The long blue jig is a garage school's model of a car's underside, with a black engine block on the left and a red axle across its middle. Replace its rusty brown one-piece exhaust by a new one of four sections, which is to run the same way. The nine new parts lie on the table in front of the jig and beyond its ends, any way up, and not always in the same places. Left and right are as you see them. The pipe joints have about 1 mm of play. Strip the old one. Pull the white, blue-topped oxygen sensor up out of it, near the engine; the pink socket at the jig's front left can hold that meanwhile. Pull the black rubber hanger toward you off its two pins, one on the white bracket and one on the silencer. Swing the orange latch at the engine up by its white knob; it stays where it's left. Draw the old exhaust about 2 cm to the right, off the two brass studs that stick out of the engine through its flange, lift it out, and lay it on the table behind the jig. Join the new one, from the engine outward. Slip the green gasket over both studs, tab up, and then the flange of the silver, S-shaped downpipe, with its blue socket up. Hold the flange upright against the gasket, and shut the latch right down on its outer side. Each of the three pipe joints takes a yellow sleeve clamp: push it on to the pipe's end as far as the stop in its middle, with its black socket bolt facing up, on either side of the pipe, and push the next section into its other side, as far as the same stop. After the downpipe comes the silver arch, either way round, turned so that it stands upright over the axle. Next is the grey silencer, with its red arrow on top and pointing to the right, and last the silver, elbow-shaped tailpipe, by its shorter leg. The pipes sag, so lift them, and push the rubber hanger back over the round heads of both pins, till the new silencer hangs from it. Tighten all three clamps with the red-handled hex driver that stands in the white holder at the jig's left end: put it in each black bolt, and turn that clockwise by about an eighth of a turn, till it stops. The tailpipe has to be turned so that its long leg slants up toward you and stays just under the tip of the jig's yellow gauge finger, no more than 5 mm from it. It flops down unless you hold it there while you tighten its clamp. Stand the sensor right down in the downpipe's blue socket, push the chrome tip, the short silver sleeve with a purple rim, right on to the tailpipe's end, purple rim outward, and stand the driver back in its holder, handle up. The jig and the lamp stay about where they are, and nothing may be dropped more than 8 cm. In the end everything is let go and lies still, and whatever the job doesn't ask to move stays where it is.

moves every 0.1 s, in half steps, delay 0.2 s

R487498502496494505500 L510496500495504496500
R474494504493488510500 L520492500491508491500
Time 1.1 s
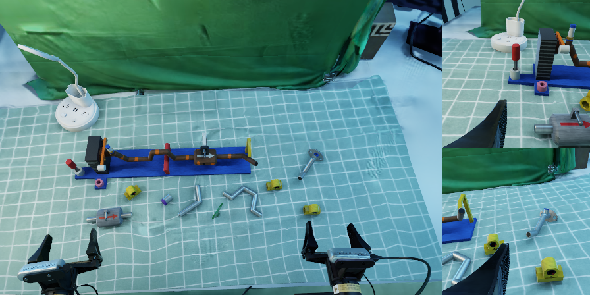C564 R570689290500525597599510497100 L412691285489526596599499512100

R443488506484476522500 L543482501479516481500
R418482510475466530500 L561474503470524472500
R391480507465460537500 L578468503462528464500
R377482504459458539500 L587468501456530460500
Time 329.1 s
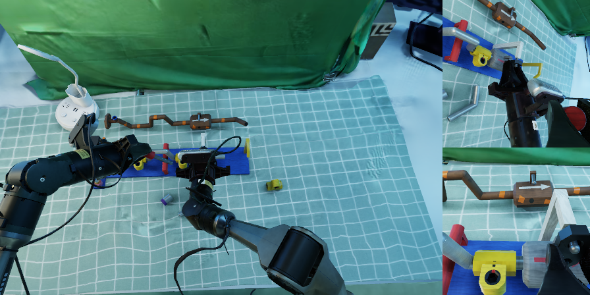C564 R492703344500551586600496502024 L461654323558565550564426522017

R491504509497496507490
R492504503502496506490
R492504499505496504490
R492504496508496501490
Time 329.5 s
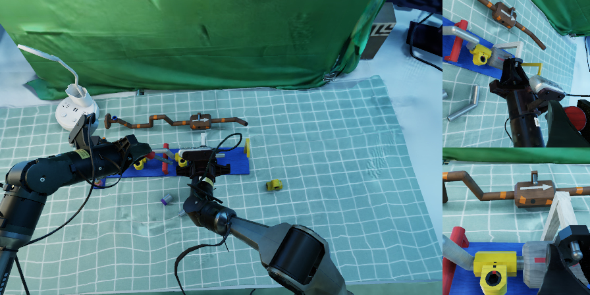C564 R491703345499552586600499502024 L461654323558565550564426522017

R492504496509496499490
R492504496510496497490
R494504495512498496490
R494502495512498496490
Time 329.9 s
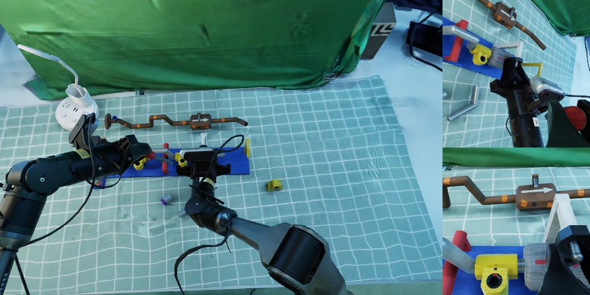C564 R491703346497549587600501503024 L461654323558565550564426522017

R493502493512498496490
R493504493510498497490
R493504493509498496490
R494504492506498495490
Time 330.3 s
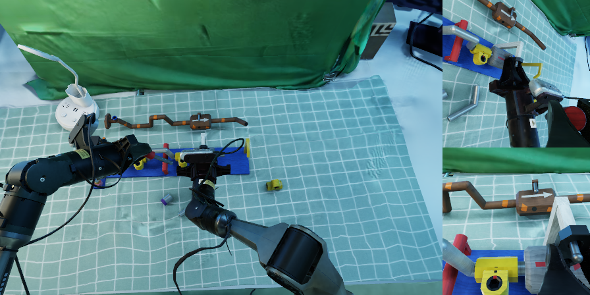C564 R491703346497544590600501503024 L461654323558565550564426522017

R494504492504498495490
R494504492
R494504492
R495504494
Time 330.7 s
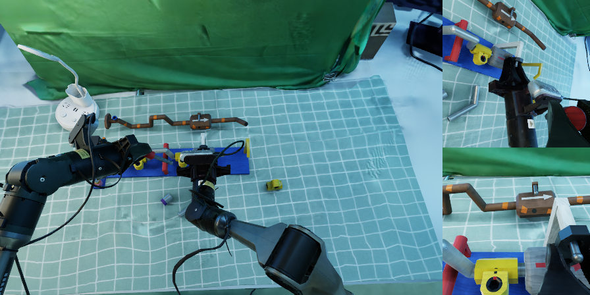C564 R491702346497543590600501503024 L461654323558565550564426522017

R495506494
R495506496
R495504496
R496502498
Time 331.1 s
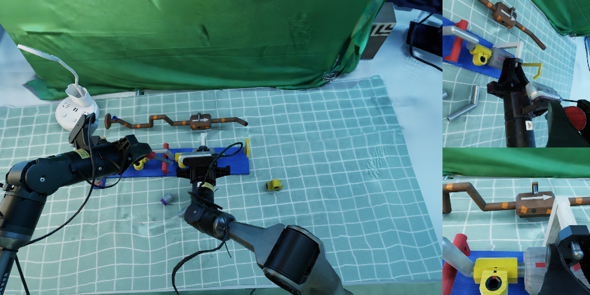C564 R491703345498542591600499503024 L461654323558565550564426522017

hold
hold
hold
R499502498
R499502498500500500507
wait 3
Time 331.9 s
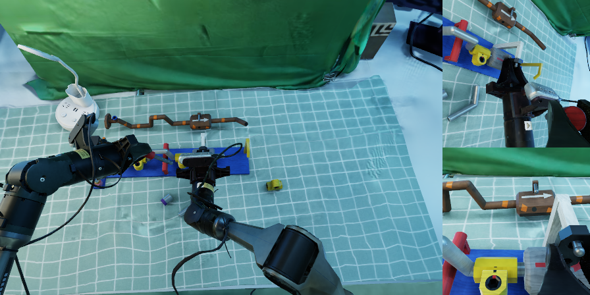C564 R491703345498542591600499503024 L461654323558565550564426522017

hold
R502502499500500497514
R503500500500500497512
R501502502499500498507
R499504498
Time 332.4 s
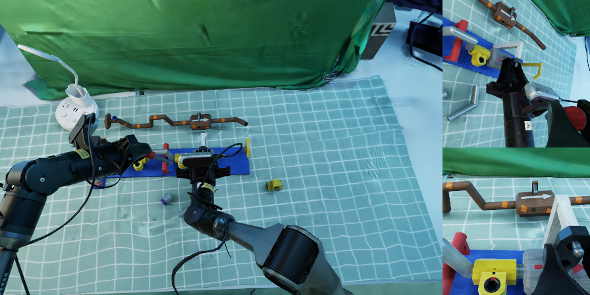C564 R491703345498541591600498503035 L461654323558565550564426522017

R499504498
R498504497
R499500491
R499496486
R501490470
R503482456
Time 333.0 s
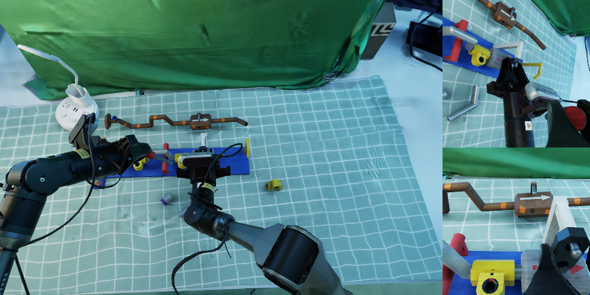C564 R491703345498541591600498503035 L461654323558565550564426522017

R514474451
R527472451498500501500
R552480460496500501500
R570486467491500501500
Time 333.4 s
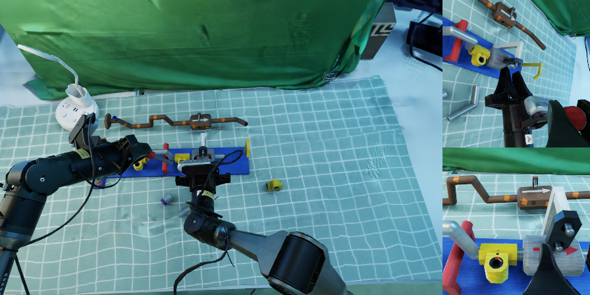C564 R492700337497542591600498505035 L461654323558565550564426522017

R582496470490498503500
R585502474488498504500
R575506478488496504500
R572508477488496504500
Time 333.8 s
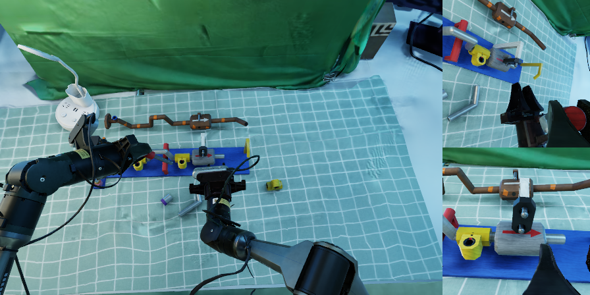C564 R504699332497547588600497506035 L461654323558565550564426522017

R574512476488494504500
R577516474488494504500
R553512481492496503500
R552514480492496503505
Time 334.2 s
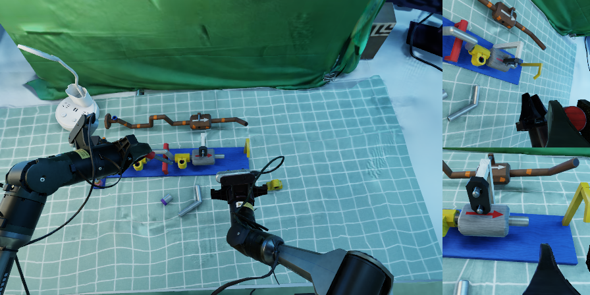C564 R517701328495553585600497508035 L461654323558565550564426522017

R561518478491496504505
R569522475491496504500
R569528475490496503500
R562528477490496503500
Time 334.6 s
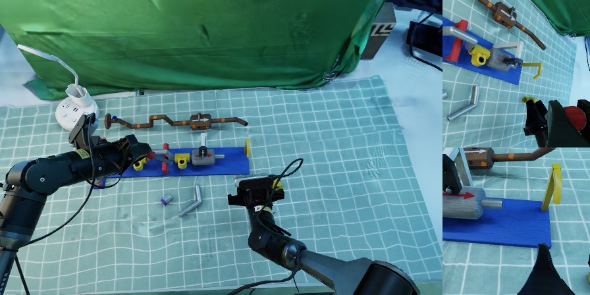C564 R528704324493556582600498510039 L461654323558565550564426522017

R552524480491496504500
R542520482492498503500
R534518485494498505500
R529516486495498503500
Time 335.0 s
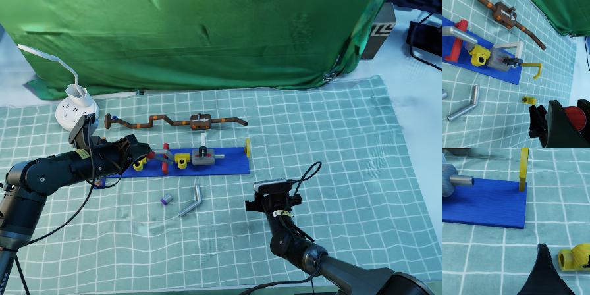C564 R537708321492560579599499512039 L461654323558565550564426522017

R525514487495498503500
R516508491
R513506493
R513506493
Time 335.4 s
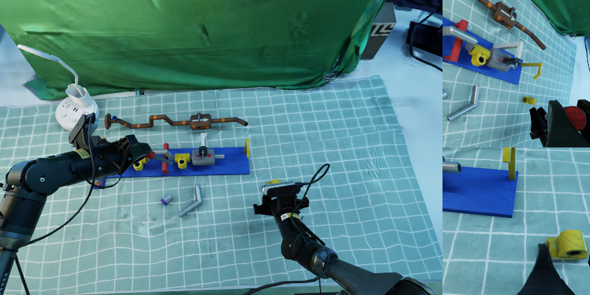C564 R541710320490562578599499513039 L461654323558565550564426522017

R516510491497502502500
R517510493
R514508492
R513508493497500502500
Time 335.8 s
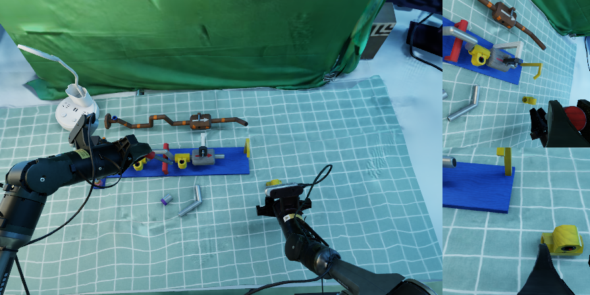C564 R543711319490562578599499513039 L461654323558565550564426522017

R508504494
R506502495
R504502495
R504502495
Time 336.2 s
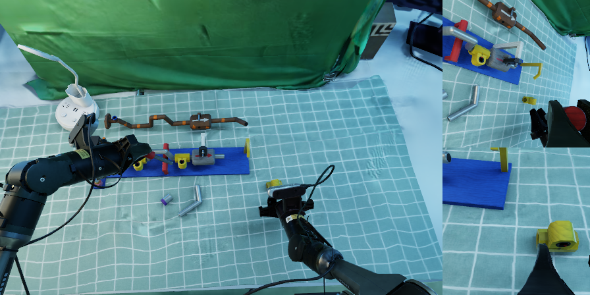C564 R544712319490563577599499514039 L461654323558565550564426522017

R504502495
R505502497
R503502498
hold
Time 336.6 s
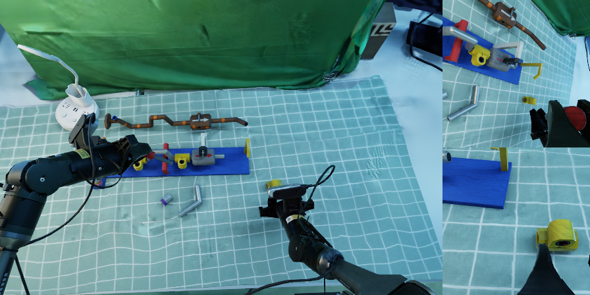C564 R545712319490563577599500513039 L461654323558565550564426522017

hold
hold
R500502507
R499506513
R499514523
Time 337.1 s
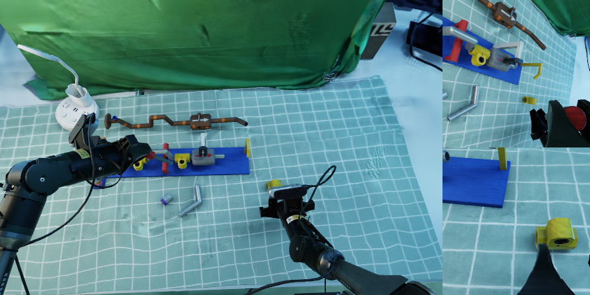C564 R545712319490563577599501513039 L461654323558565550564426522017

R496520532
R495516538500500500500
R495510538
R496506532
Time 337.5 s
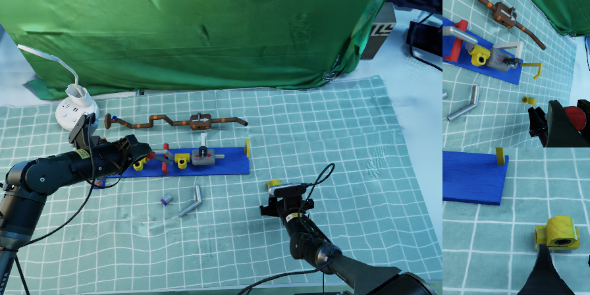C564 R545716321489565575599501513039 L461654323558565550564426522017

R496504525
R497500520506500501493
R497496517506500501493
R497494517
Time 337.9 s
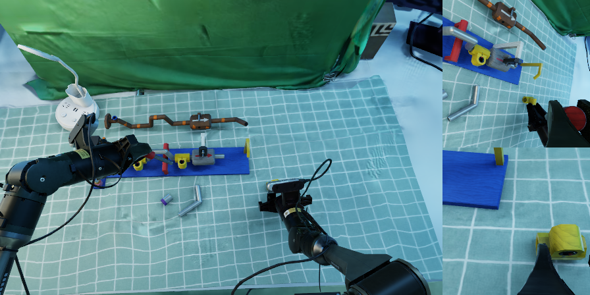C564 R545717323489566575599501513037 L461654323558565550564426522017

R498496514
R498496514
R498496511
R499496508
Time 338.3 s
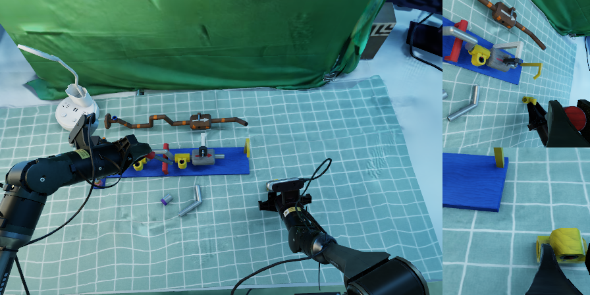C564 R545717325489564576599501513033 L461654323558565550564426522017

R500498503
hold
hold
hold
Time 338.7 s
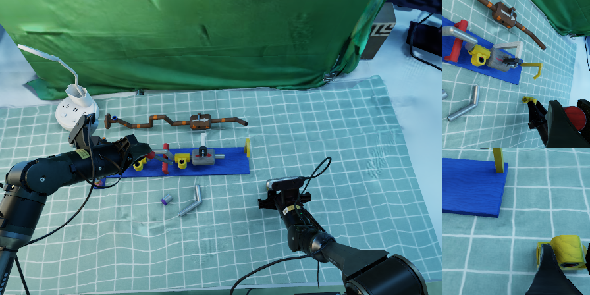C564 R545717325489564576599501513033 L461654323558565550564426522017

R500500500499500498478
R500500500499500498478
R500500500498500501488
R499502498498500501488
R500502497498500501488
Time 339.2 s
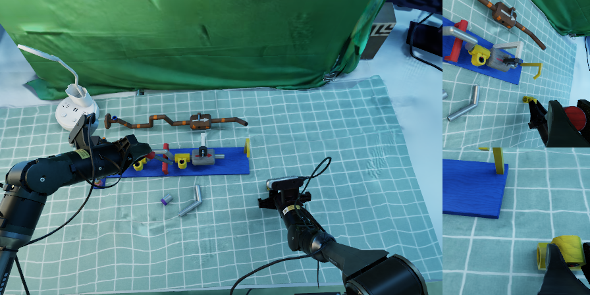C564 R545716325489564576599501513024 L461654323558565550564426522017

R500488497
R500472497
R500458497
R502450499
R500464500
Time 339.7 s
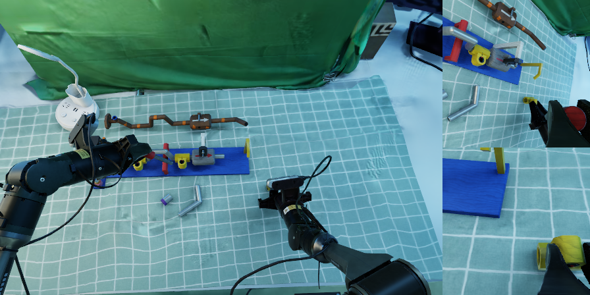C564 R544713325489564576599501514024 L461654323558565550564426522017

R500480500
R500490500
R497490500
R498490501
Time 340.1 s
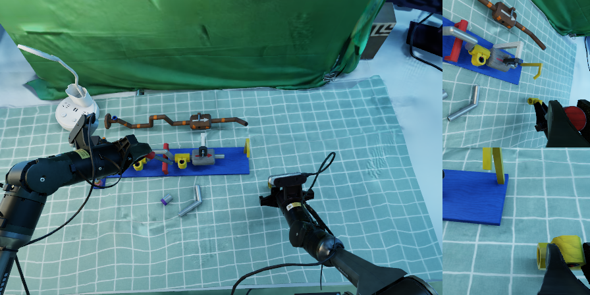C564 R545711325489565575599501513024 L461654323558565550564426522017

R498490501
R498492501
R498494501
hold
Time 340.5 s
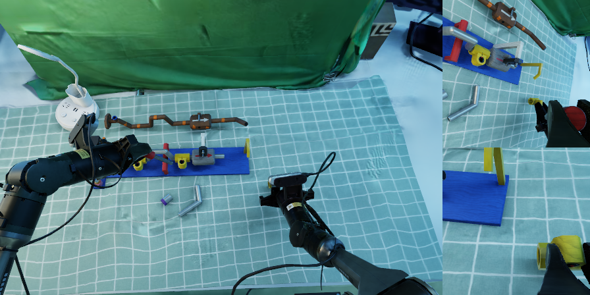C564 R545710325489564576599502513024 L461654323558565550564426522017

hold
hold
hold
R490492497502492496490 L503506500506506501490
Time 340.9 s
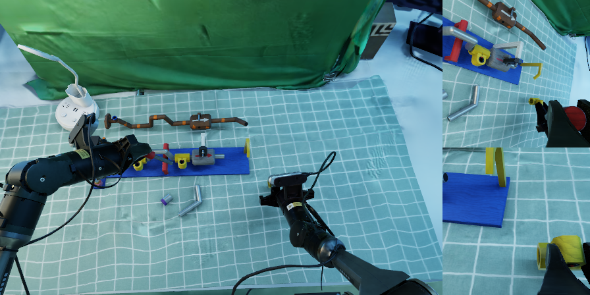C564 R544709325488564576599501514024 L461654323558565550564426522017

R479486495504484492490 L507510503510512503490
R460472492510468483490 L515520507521528509490
R444462491512454476490 L521526512529538513490
R434458491515442467490 L527536517537548518490
R433458492519436462490 L528542519540552518490
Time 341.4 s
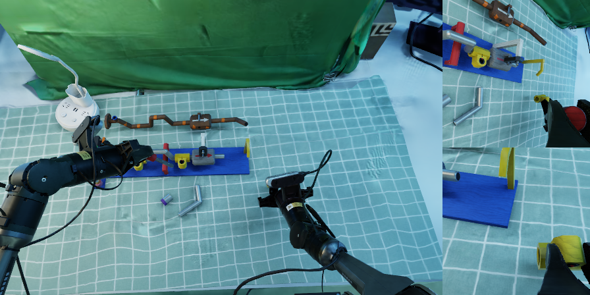C564 R540705324483562577596495526024 L463656323561563548569428506017

R435462492520436456490 L530544518541556520490
R438466493520436456490 L530544518541556520490
R443470496521438453490 L532544517541556520490
R446474497521440450490 L532546514540558518490
